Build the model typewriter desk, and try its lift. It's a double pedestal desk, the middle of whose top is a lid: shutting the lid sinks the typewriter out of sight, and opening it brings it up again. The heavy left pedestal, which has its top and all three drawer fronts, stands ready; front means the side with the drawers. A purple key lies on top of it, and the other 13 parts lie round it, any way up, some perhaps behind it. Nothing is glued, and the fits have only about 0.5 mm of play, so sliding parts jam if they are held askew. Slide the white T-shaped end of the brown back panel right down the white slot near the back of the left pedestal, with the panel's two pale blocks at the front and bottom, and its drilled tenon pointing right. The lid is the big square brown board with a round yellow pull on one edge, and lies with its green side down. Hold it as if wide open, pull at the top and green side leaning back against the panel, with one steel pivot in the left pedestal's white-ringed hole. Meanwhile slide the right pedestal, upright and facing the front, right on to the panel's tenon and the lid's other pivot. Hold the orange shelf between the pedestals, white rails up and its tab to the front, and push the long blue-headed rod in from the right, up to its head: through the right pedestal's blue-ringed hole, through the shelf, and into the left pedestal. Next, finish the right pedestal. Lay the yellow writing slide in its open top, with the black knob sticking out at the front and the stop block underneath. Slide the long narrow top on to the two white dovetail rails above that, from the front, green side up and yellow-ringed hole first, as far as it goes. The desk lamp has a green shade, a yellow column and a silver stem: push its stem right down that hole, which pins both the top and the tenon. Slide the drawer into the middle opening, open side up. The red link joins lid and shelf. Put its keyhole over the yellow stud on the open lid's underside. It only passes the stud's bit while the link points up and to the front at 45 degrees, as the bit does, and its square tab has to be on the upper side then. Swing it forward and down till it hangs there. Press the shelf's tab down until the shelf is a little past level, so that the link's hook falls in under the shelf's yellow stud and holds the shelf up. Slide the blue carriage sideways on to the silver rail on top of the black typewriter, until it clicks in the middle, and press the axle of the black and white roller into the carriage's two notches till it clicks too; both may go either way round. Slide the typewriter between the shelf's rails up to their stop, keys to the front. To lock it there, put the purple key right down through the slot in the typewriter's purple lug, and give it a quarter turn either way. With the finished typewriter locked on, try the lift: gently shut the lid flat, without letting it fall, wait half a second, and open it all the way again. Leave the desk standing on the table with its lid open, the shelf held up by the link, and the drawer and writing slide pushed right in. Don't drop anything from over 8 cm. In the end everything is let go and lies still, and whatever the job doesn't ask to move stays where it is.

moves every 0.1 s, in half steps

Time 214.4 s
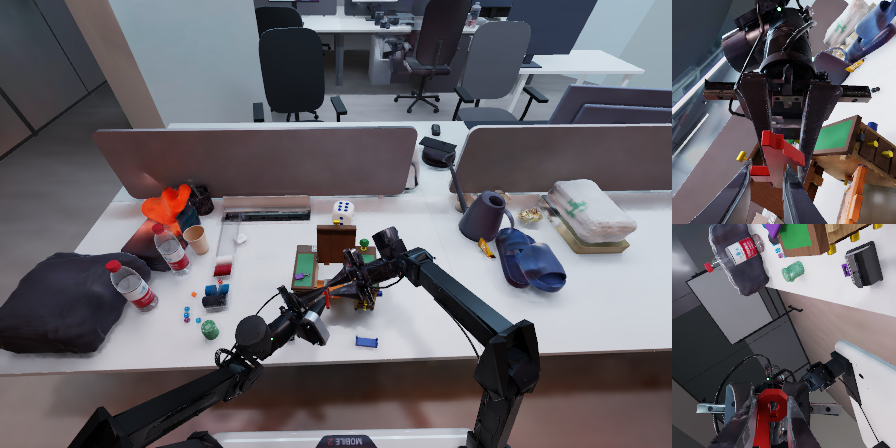C547 R501663344409536481540583463019 L501657340574493567541583463023

L500502500500500500484
L500502500500500500489
L500500500500500500489
L500502500500500500489
L500502500
L500500500
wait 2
R500498498500500500517
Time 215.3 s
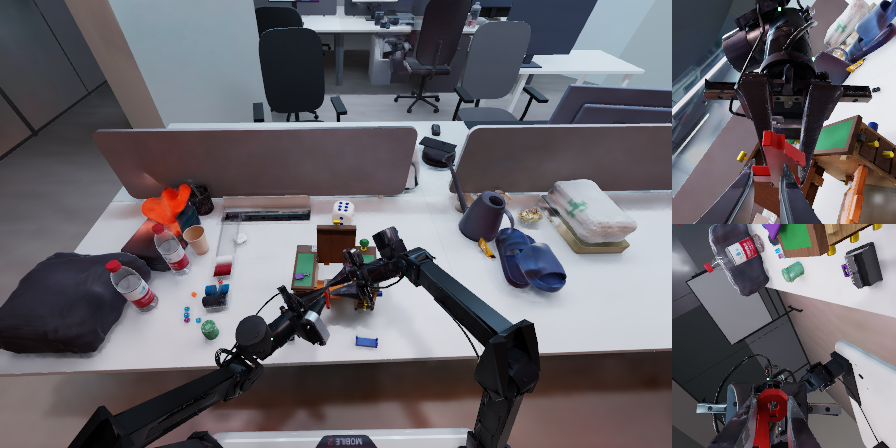C547 R501663344409536481540584463019 L501657340573493567541583463019

R500500498500500500517
R500500498500500500513
hold
hold
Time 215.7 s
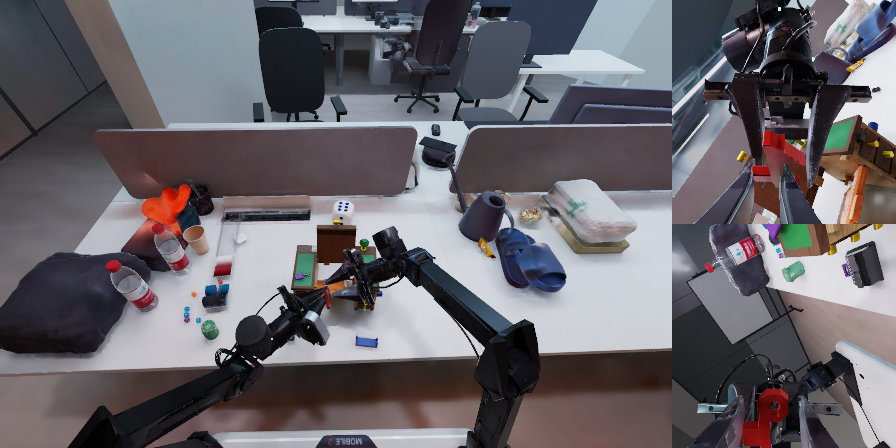C547 R501663344409535481540583462034 L501657340573493567541583463019

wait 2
R521494503 L492506499
R540486509 L484510498
R561480516506500499500 L489506508499502504490
R571478518514500498500 L498502518497504506490
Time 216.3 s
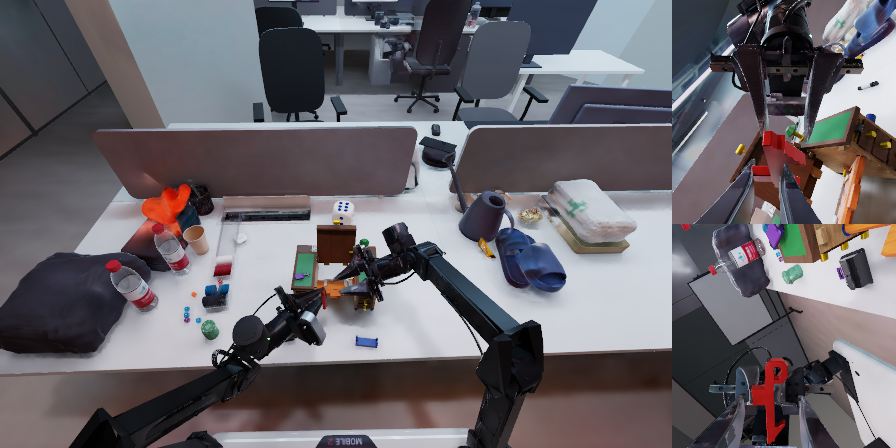C547 R507662346408536482540584463034 L498659340573494568541583463019

R550486509510498499500 L504502516497504506490
R546500514514496500500 L512510529493506511490
R554512525520496499500 L520512546490508516490
R564522538524498497500 L521514554486510518490
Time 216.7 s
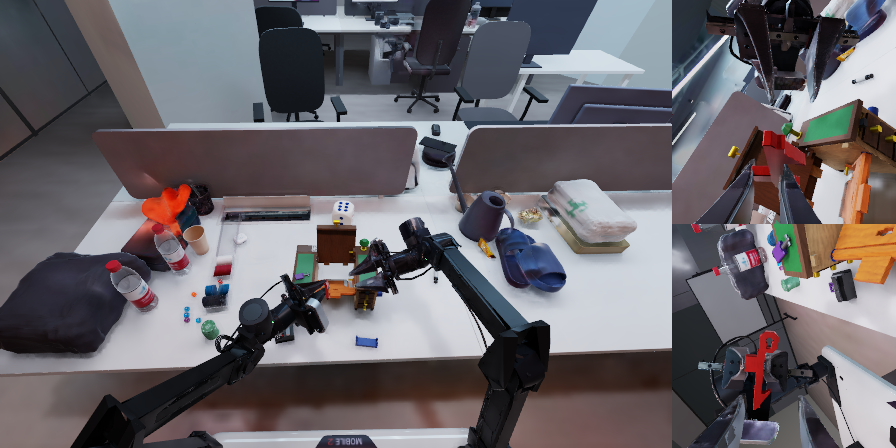C547 R518661351409538485541587473034 L500660348575503566533584458019

R562532540524496497500 L522520558484514518490
R556536539526494496500 L527522563482516519490
R556540541526492496500 L527524567482516519490
R550536538524492497500 L527522565482518517490
